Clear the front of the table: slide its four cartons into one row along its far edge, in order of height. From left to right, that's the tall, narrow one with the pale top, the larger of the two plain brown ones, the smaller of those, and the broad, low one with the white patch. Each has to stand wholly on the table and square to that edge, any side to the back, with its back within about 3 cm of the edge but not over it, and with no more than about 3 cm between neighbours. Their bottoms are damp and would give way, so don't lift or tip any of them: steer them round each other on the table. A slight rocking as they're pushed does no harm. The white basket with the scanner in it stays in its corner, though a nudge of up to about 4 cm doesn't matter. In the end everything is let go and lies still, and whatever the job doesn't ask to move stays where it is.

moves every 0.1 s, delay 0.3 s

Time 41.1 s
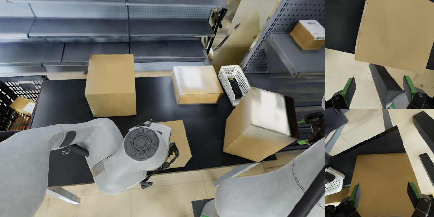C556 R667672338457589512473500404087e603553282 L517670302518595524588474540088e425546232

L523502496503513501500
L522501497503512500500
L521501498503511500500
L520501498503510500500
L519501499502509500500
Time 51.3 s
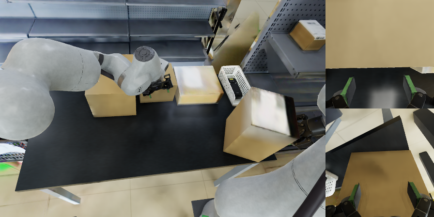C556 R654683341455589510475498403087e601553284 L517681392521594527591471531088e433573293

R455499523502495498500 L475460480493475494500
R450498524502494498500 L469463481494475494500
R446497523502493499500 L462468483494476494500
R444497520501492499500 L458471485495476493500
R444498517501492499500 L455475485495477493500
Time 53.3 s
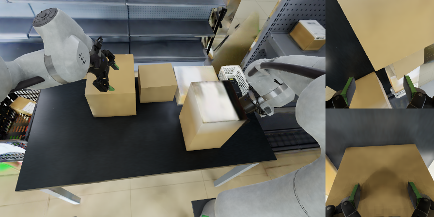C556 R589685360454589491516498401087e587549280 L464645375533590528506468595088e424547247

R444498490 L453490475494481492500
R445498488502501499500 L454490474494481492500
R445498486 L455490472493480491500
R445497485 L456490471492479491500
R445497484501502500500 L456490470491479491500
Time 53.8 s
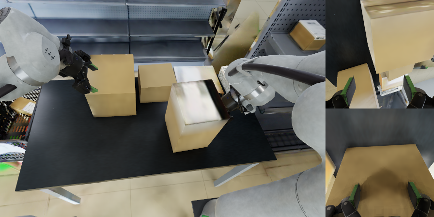C556 R570685359455589489522499402087e584549278 L448641368538588530483475595088e425546236

R446497484 L457490469491479490500
R447498484 L459490468491478490500
R448498484501502499500 L460490467491478490500
R448498484 L461490465490478490500
R448498483 L462490464490478489500
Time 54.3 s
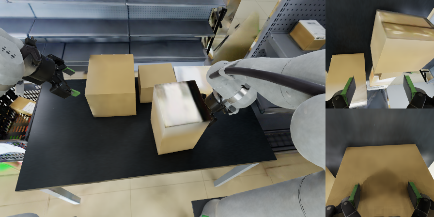C556 R551685356455588488523499403087e580548275 L433637358543585531458488590088e426547225

R449498482502504499500 L463491463489478489500
R450498481502505499500 L464492462489477489500
R452498480502506499500 L465492461488477489500
R453497479501506499500 L466492460488477489500
R453497479501506499500 L467493458487477488500
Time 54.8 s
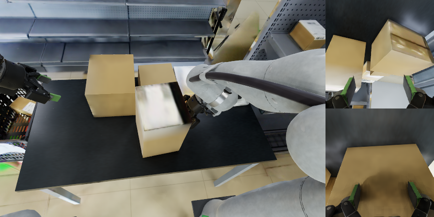C556 R531685352455588488523499403087e577548274 L419633345548581533435508576088e429550215

R453497479501506499500 L467494457487477489500
R454497480501506499500 L468495455485477489500
R454498481501507498500 L468496453484477489500
R454499483501507498500 L469498452483478489500
R454500484501507499500 L470499452483478490500
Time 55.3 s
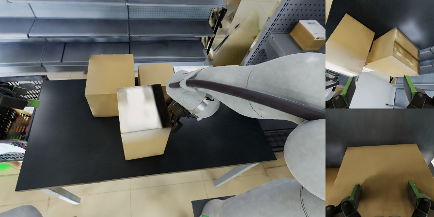C556 R514684347454588490520499402088e573548272 L410629333555576536423528558088e433552208

R453501485501507499500 L473503452482479489500
R452502486500508499500 L475505453481479489500
R451504488500509499500 L478509456482481490500
R449505490500510499500 L480512460482482491500
R449507491500511499500 L486512471486487495500
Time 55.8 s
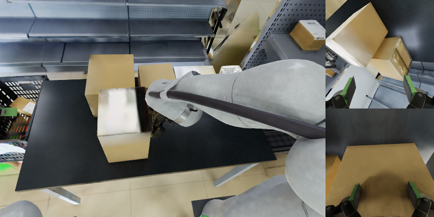C556 R496683340454589493514500401088e569548271 L401626316561570538421553530088e439555204

R448508492500511499500 L490511480490492498500
R448508494500511499500 L493509487492495501500
R448508495500511499500 L494508489493497502500
R447508496500511499500 L494507490493497503500
R447508497500511499500 L494507490493497503500
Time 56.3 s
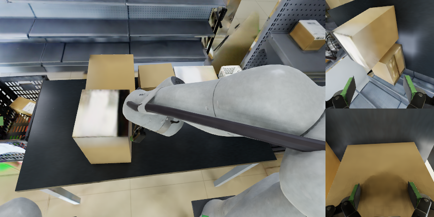C556 R479682335454589498504500400088e564549272 L399627310563567539424562517088e442556204

R447509499500509499500 L494505492495498503500
R447509501501508499500 L496503494497498502500
R447509504501507499500 L497502497
R447508506501506499500 L499501499
R446508508501505499500
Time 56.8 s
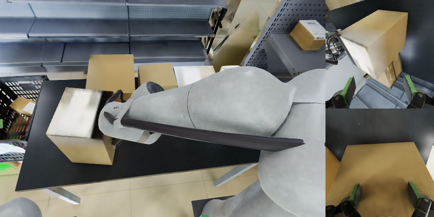C556 R461682332454589501495498400088e556552276 L397629308561570537422562512088e442557203

R446508509502505499500
R446509510502504499500
R447509510502504499500
R459509509502504500500
R463508508502503500500
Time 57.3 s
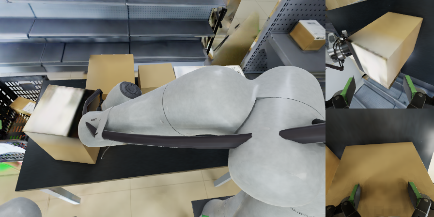C556 R443682333455589502490498400088e548557280 L397629307561570537422562511088e443557203

R467507507502503499500
R469506507502503499500
R473506505502503499500
R476506503
R479506503
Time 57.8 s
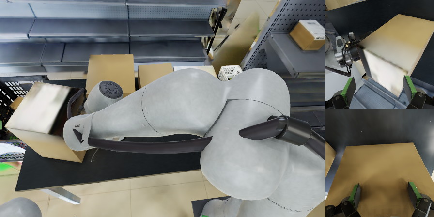C556 R431683334455589504488498401088e541561282 L397629307561570537422562511088e443557203

R481506503
R483506503
R484506502
R486506501
R486506501
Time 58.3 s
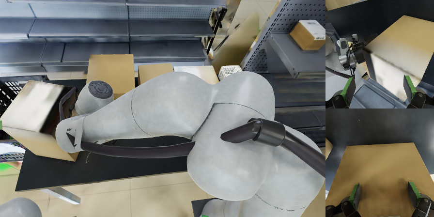C556 R426683335454589505487499401088e537564282 L397629307561570537422561511088e443557203

R486506501
R488506501 Le503499505
R490506501 Le503499505
R492506500
R494506500
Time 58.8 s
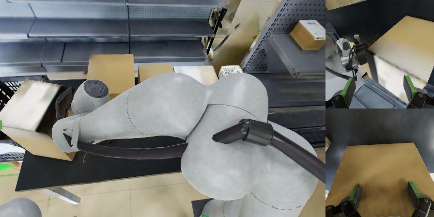C556 R423683335454589505487499401088e535565283 L397629307561571537422561511088e443557203

R495505499
R496504500 L501498501
R498502500 L502498501
L502498501
hold
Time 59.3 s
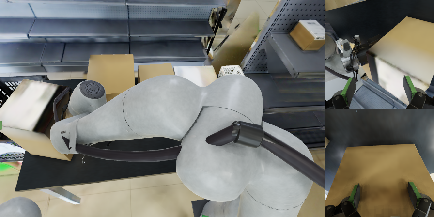C556 R422684335455589506486499401088e534566282 L397629307560571537421560511088e444557204

R501498501
R501498501
R501498501
R501498501
R501499501
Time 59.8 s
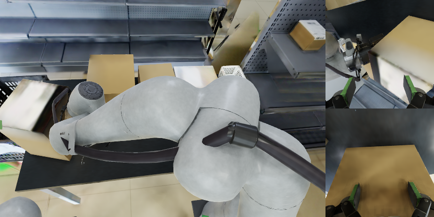C556 R421685335455589506486500401088e533566282 L398629307561570537422561512088e444557204

R501499501
R501499501
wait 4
R509497498 L503510501
R517495497 L506519501500499500500
R522489499500501500500 L506532501
R527481500 L503542501
R535474504499501499500 L501548501
R542470508498502498500 L499549501
R548469509498502497500 L499549502
R551469509497502496500 L498549502
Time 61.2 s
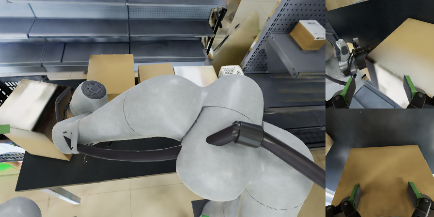C556 R424682338455589509484501401088e536565282 L399638307561570537422562511088e443556205

R551470507497501496500 L499549502
R551472506497502496500 L499549502
R551474506497502496500 L500549503
R551475507497502497500 L501549503
R551477507496502497500 L501550503
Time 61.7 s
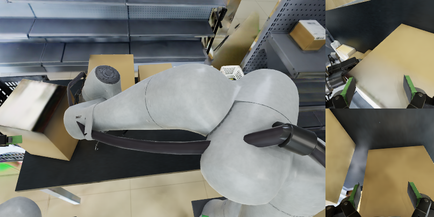C556 R437672347457590511479502402088e545558280 L399654307560570539422562511088e438553210

R551478508496502497500 L502550502
R551479508496502497500 L502550502
R550480509496501497500 L502550501
R550481508496501497500 L501544502
R549482508496501497500 L501539503
